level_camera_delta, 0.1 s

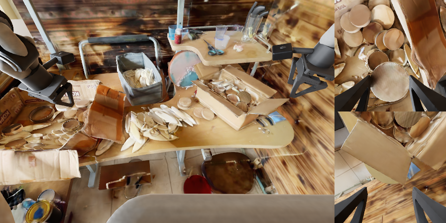R 370 289 385, -7 99 12, 34 -9 94, 58. L -304 334 365, 9 96 26, 94 1 -34, 49. Base. Camera 483, 1 71 70, 100 -1 0

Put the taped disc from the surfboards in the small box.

R507497494500499500501 L529497505501511499456 B500500500
